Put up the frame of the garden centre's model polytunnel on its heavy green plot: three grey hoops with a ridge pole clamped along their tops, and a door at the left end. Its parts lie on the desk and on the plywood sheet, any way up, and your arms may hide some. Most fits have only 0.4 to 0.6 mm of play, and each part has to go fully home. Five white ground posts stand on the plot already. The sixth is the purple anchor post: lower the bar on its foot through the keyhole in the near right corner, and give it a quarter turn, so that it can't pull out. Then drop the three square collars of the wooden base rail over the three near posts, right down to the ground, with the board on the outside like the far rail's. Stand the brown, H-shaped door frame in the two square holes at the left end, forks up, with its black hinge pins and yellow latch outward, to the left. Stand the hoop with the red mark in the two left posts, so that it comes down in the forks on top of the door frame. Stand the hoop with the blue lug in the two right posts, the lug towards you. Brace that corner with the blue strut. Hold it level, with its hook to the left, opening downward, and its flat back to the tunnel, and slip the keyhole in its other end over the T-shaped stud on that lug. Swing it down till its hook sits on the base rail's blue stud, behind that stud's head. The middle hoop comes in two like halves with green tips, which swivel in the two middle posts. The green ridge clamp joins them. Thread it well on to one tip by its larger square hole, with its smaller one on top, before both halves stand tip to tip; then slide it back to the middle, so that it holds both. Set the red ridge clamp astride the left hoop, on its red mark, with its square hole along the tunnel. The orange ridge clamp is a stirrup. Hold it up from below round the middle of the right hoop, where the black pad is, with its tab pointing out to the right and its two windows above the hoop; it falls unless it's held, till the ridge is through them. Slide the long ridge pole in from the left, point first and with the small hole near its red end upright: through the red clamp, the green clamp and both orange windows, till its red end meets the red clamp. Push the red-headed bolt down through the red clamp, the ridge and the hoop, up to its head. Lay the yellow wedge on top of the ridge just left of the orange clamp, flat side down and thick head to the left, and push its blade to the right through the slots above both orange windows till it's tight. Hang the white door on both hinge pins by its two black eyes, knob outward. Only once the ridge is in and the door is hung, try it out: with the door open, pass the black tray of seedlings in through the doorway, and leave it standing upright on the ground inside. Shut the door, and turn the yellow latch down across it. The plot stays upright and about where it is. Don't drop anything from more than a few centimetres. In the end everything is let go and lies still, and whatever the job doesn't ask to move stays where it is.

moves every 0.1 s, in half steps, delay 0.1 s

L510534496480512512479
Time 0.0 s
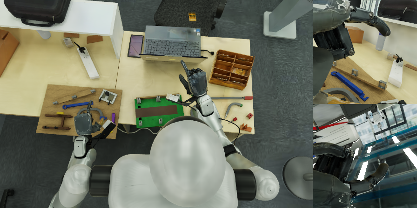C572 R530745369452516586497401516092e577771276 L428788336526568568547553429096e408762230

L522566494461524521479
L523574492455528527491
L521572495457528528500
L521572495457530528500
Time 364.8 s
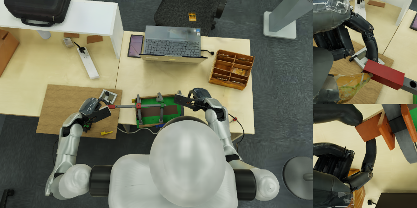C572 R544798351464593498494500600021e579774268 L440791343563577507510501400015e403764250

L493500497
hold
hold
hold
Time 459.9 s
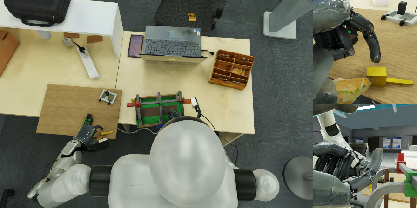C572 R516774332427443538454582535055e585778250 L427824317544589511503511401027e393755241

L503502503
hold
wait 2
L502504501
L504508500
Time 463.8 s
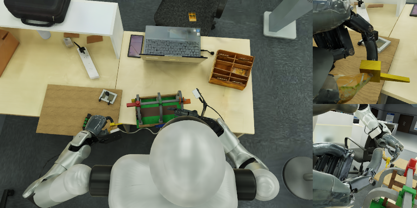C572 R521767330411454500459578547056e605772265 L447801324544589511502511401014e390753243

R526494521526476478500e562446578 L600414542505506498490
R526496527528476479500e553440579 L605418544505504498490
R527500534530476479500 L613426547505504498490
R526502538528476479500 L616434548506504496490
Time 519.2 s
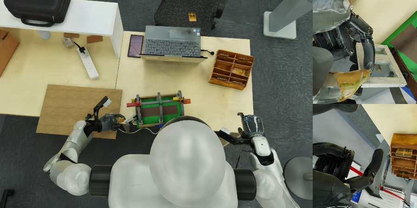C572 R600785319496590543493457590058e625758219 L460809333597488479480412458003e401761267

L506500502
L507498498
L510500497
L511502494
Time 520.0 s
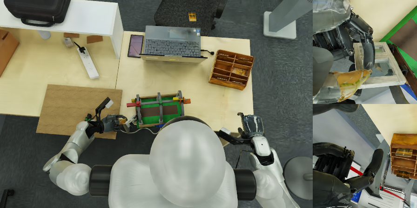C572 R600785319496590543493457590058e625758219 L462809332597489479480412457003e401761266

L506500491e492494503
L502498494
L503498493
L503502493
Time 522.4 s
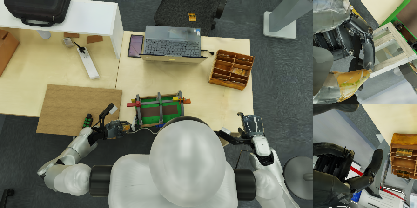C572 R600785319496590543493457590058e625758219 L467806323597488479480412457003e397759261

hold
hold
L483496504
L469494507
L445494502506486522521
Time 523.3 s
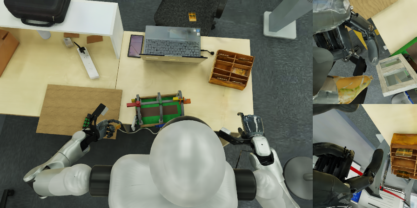C572 R600785319496590543493457590058e625758219 L453804324599516497512415449021e387751253

L429508478512472546500
L431512479512472546500
L433514480512472546500
L433518480512472546500e528518436
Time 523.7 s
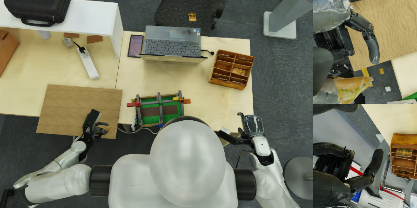C572 R600785319496590543493457590058e625758219 L437805322586547521550432447023e384746245

L434520482513470544500e567546402
L438532473510466540500
L441540470508466540500
L438538478510466540500
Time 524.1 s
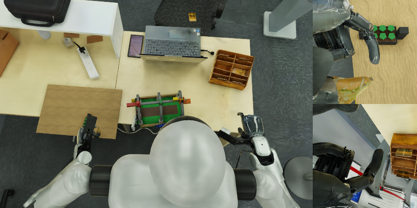C572 R600785319496590543493457590058e625758219 L423807320559569543580461454023e395752231

L437540479511466539500e627552445
L439544480512466539500e641552464
L442546479512464539500
L473530487505478519500
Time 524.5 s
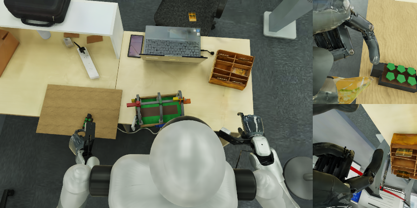C572 R600785319496590543493457590058e625758219 L408814317522577560596495471023e416761222

L502514494500492500500
Le513502499
Le511502500
hold
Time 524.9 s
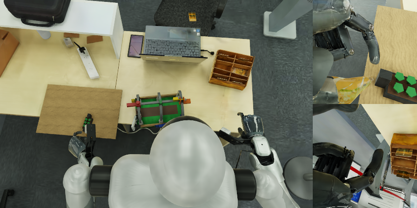C572 R600785319496590543493457590058e625758219 L406817316515577562597500477023e426765222

hold
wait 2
L494508509502498501500
L490512513
L492512516
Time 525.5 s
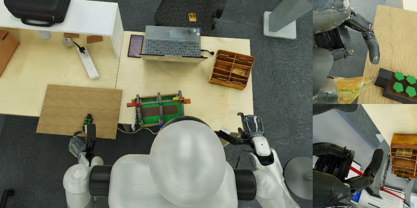C572 R600785319496590543493457590058e625758219 L405818317514577562597500478023e428765223

L492510514e539514515
L494506509e549512511
L503510503
L502510505501496498500
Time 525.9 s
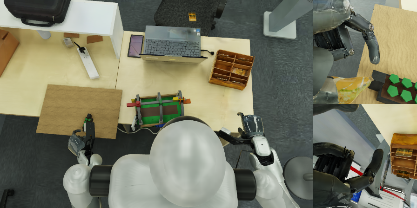C572 R600785319496590543493457590058e625758219 L404819319514577563597500478023e433767226

L499508508e532508517
L498508510e536510517
L503510508
L502506505
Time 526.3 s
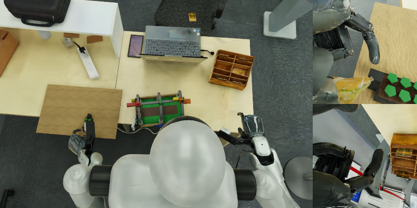C572 R600785319496590543493457590058e625758219 L403821320513576563598500479023e437769228

hold
hold
hold
L501504503
L502508505
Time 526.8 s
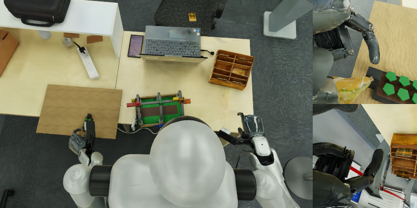C572 R600785319496590543493457590058e625758219 L403821321513576563598500479023e438769229

L502508507
L502506507e520504514
L500504504e520504510
L506502502
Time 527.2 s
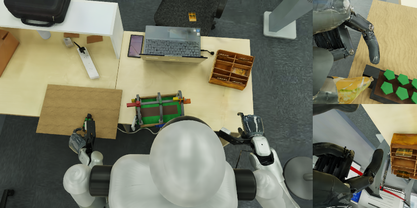C572 R600785319496590543493457590058e625758219 L403823322513576563598500479023e439770231

hold
hold
hold
hold
L500500500499500502490
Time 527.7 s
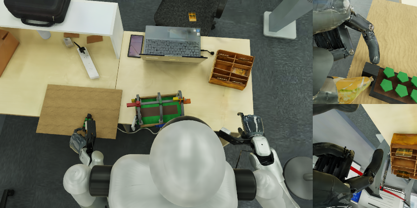C572 R600785319496590543493457590058e625758219 L404823322513576563598500479023e440770231

L500500500499500502490
L500502500500500500495
hold
hold
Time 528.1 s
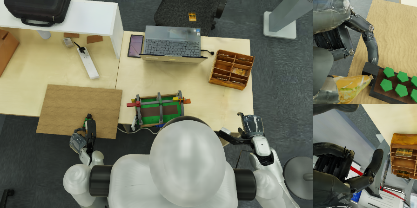C572 R600785319496590543493457590058e625758219 L404823322513577563598500479018e440770231

hold
L500500500500500500484
L500500500500500500484
L500500500500500500490
L500500500500500500490
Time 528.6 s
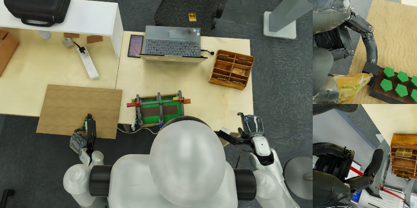C572 R600785319496590543493457590058e625758219 L404823322513577563598500479013e440770231

L500500500500500500490
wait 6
L504478501500504500490
L509456504500508500490
L535468516500530500490
L559492525500550500490
L565500530499556502490
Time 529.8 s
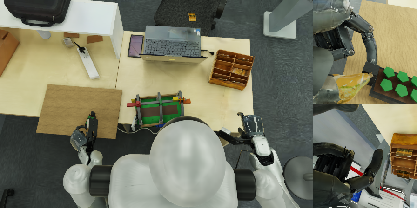C572 R600785319496590543493457590058e625758219 L410817325523576561594499465013e437769229

L563500531499556502490
L564500534499556502490
L565498537501556503490
L565496537502558501490
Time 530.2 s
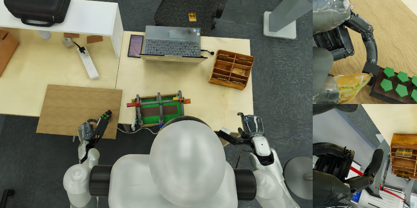C572 R600785319496590543493457590058e625758219 L425818331545576546572499430013e427769232

L564496538502558501490
L561496541501556503490
L563496542501556503490
L562494544502554501490
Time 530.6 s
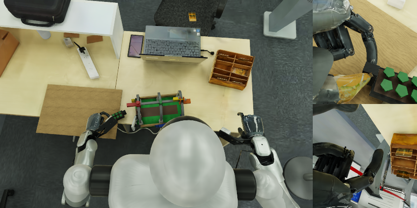C572 R600785319496590543493457590058e625758219 L440819338561576523537498407013e418769243

L564496545502554501490
L545502533504532501490
L523504522504510501490
L512506507
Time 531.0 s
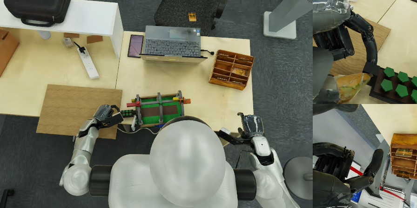C572 R600785319496590543493457590058e625758219 L451819344565576505509499400013e415769257

L508502501
hold
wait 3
L503500499499496504490
L504500500496494505490
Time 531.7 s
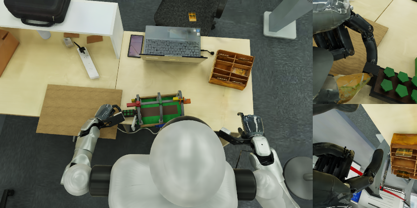C572 R600785319496590543493457590058e625758219 L452820344564577505509499400013e416770258

L504500500
hold
hold
hold
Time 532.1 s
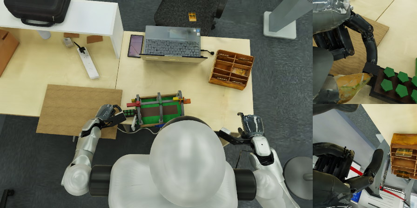C572 R600785319496590543493457590058e625758219 L453820344563577505511498401013e417770257

L498500499
L496500499
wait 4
L504500501
L508500501
L512500503
L514500501
L514498501
L514498503
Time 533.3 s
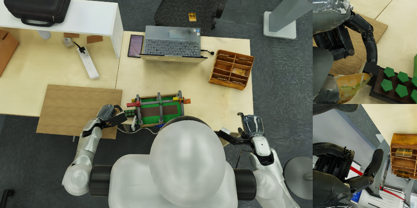C572 R600785319496590543493457590058e625758219 L454820344563578505511498401013e417770257

L516500504
L514500503
L512498503
L512498503
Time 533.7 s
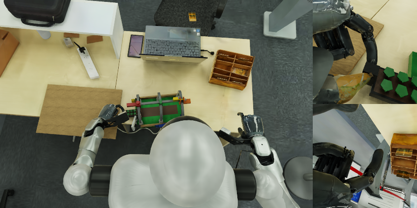C572 R600785319496590543493457590058e625758219 L457820344563578505511498401013e419771258

L514498501
L516500502
L516500504
L514498503
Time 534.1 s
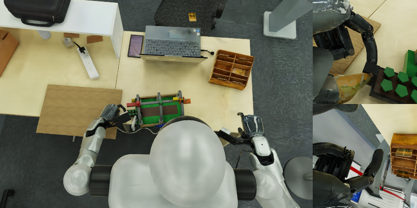C572 R600785319496590543493457590058e625758219 L459820345563578505511498401013e420771258

L514498503
L514500503
L514500503
L514498503
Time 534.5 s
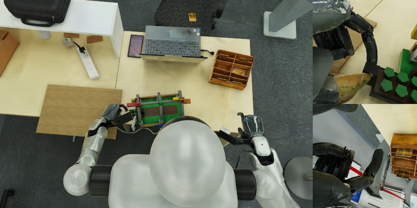C572 R600785319496590543493457590058e625758219 L461820345563578505511498401013e421771258

L514500501
L514498501
L514498503
L514498503
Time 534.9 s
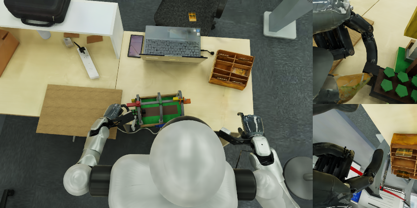C572 R600785319496590543493457590058e625758219 L463820345563578505511497401013e422771258

L514498503
L514500503
L514500503
L514500503
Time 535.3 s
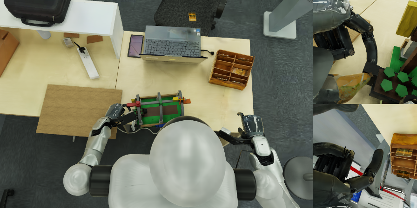C572 R600785319496590543493457590058e625758219 L466820345563578505511498401013e424772258

L514500501
L512500503
L510502502
L510504502
